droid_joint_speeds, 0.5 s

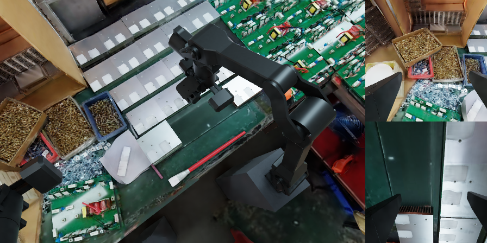R joints 8 111 87 -71 3 -83, 341 -221 73, -9 -7 -99, 100 1 -9, 86. L joints 1 71 73 -44 0 0, 355 267 272, 75 2 -66, 2 -100 -1, 86. Camera 145 -3 747, 22 -15 -96, -56 -83 0

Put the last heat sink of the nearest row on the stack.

[-0.66, -0.11, -0.26, 0.10, -0.01, -0.64, 0.00, 0.00, 0.00, 0.00, 0.00, 0.00, 0.00, 0.00]
